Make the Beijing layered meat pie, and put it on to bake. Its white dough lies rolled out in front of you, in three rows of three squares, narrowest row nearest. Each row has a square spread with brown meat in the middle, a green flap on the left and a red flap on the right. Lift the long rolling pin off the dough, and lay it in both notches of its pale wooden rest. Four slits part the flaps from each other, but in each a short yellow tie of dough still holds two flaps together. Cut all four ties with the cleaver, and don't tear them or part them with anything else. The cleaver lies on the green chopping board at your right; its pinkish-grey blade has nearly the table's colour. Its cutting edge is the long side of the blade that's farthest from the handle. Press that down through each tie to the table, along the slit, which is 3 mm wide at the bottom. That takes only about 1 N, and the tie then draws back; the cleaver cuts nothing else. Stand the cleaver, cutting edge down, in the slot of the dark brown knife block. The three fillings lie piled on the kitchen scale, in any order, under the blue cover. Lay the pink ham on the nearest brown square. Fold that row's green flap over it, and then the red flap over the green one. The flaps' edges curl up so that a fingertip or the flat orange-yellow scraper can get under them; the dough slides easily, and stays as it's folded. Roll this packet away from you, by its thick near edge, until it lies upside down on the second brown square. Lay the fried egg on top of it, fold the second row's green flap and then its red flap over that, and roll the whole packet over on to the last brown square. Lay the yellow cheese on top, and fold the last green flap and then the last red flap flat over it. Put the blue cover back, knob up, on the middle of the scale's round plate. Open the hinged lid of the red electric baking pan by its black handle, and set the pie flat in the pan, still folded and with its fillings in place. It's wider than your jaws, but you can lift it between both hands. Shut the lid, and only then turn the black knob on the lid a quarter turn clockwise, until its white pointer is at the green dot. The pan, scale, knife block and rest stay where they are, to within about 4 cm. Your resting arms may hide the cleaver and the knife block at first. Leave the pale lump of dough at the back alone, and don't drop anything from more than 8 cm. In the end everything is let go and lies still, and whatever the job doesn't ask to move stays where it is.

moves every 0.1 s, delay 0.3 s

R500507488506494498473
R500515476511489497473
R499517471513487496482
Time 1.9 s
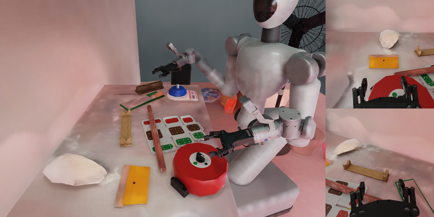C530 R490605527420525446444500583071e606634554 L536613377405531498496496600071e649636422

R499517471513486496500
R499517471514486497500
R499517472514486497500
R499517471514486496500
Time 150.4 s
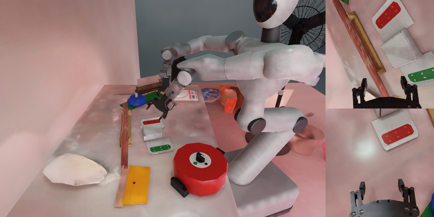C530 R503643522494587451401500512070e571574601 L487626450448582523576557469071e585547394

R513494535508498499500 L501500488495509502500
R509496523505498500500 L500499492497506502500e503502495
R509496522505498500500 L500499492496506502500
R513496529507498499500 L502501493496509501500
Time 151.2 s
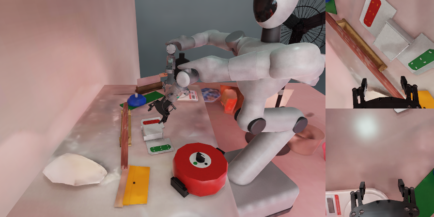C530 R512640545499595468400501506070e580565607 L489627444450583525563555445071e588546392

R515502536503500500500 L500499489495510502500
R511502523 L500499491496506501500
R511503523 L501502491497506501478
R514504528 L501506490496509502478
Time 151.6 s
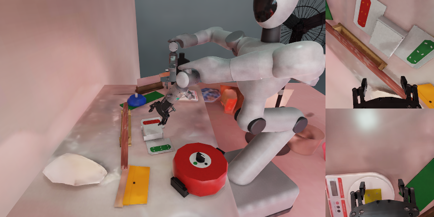C530 R517639555499596473400501505070e587561609 L489627440450583525555553435071e589545391

R515504536 L501508487495509502485
R510503525 L502507492497506501500
R504502510e503490499 L502516488496507501500e501512494
R502501501e498493499 L503527484495510502500e500517493
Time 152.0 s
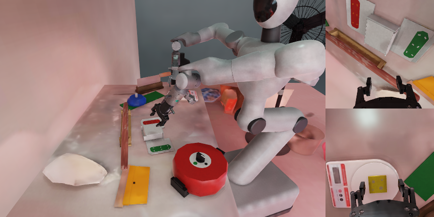C530 R521640566499596473400500504070e593556611 L490628437451583526545550426051e589545390

R502501502 L505530484496509501500
L504518490498505500500
L502514492498503500500
L502516491497504500500
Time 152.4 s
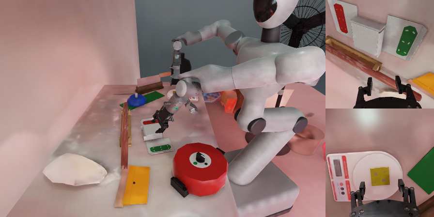C530 R523641570499596474400501505070e596552611 L490635432452584527534546418049e590548388

L503518492498505500500
L502514494498504500500
L502511495498503500500
L502509497499503500500e500509498
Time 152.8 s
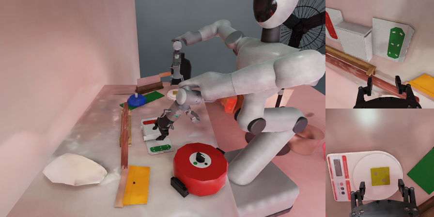C530 R523641570499596474400501505070e596552611 L491641428453584527529543414049e589551388

L502509498e501509497
Re497495499 L501507497500501500500
Re497494499 L501506497499502500500
R501502501 L501507497
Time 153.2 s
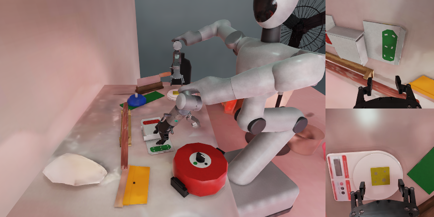C530 R523641570499596474400501505070e596552611 L492645426454584527524541412049e589553388

L501507497499502500500
L502505500
L501502501
L501501501
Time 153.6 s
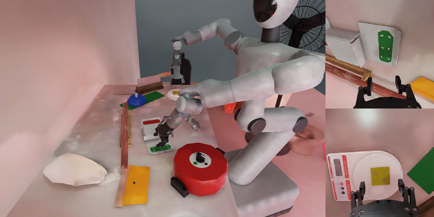C530 R523641570499597474400501505070e596551610 L492647424454584527523541411049e589555387

hold
L501501501
L501501501
L501501501
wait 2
R501512500
R501522499
R503524499
R502520500
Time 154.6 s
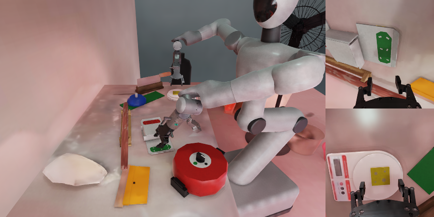C530 R523642570499596474400500505070e595551610 L492647424454585527522540411049e589555387

R502516500
R502510500
R501508501
R500508501
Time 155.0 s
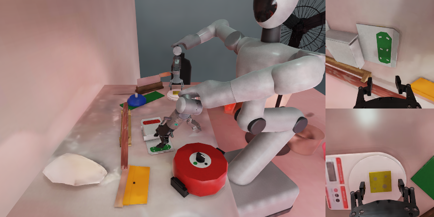C530 R523650570499596474400500505070e593553610 L492647424454585527522540411049e589555387

R501508501
R501507501
R501507501
R501507500
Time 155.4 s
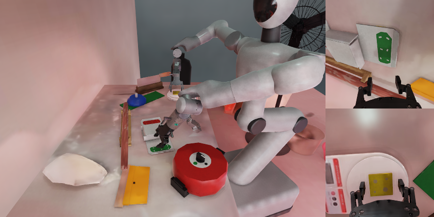C530 R523653570499596474400500505070e592554610 L492647424454585527522540411049e589555387

R501507500
R501504501
R501502501
R501501501501500499473
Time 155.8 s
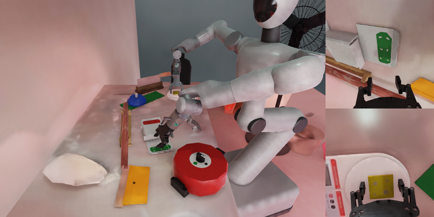C530 R523656570499596474400500505070e591555610 L492647424454585527522540411049e589555387

R501501501501500499473
R503501500500500499482
R504502500500500499492
R504502500500500499492
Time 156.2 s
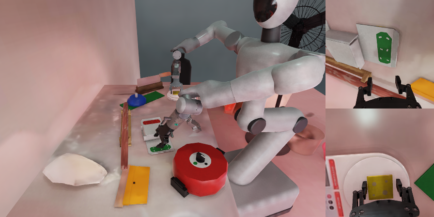C530 R522656570499597474400500505056e591555610 L492647424454585527522540411049e589555387

R504502500500500499492
R504502500
R504502500
R504502500
R504502500
R504502500
R504502500
R504502500
R504502500
R501485493
R499468486
R489469477
R487481471
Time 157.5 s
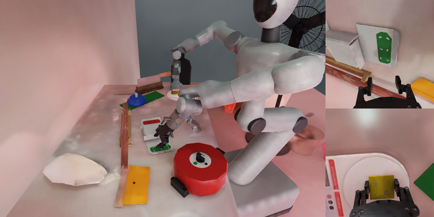C530 R523655569500597474400501505052e591556610 L492647424454585527522540411049e589555387

R491490474
R491494473500501501490
R489498468
R488498463
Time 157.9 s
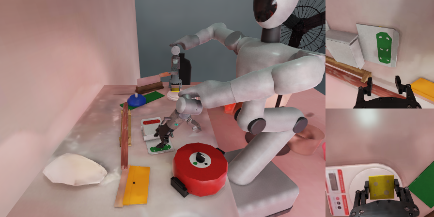C530 R520646560500597474400501505052e589558610 L492647424454585527522540411049e589555387

R488498464
R487498464499501500490
R487498464
R487498464
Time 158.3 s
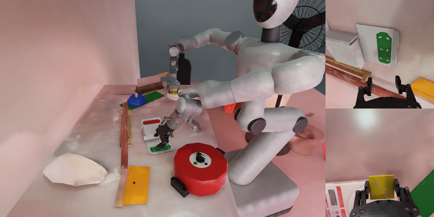C530 R516645548499597475400501507052e582565607 L492647424454585527522540411049e589555387

R487498464
R488499465500501500490
R488499465
R488498464
